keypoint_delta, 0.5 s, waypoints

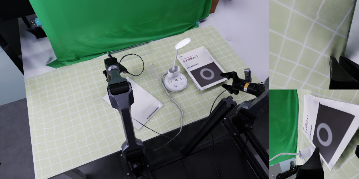R 508 962 639, -55 52 66, 36 86 -37, 76. L -125 1027 646, -3 100 3, 73 5 -68, 12. Camera 1040, 0 86 51, 100 0 0

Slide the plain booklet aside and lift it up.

R500500500498497502502504499 L561507452500499496507501490
